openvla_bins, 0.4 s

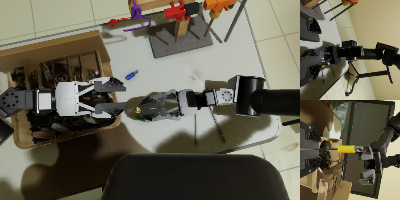R -22 31 695, -99 16 -4, -16 -98 7, 3. L -75 -8 599, 93 -4 35, 4 100 2, 29. Camera 780, 0 -23 -97

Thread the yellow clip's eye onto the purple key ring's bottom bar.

124 117 131 118 131 140 0 123 111 127 122 120 124 92
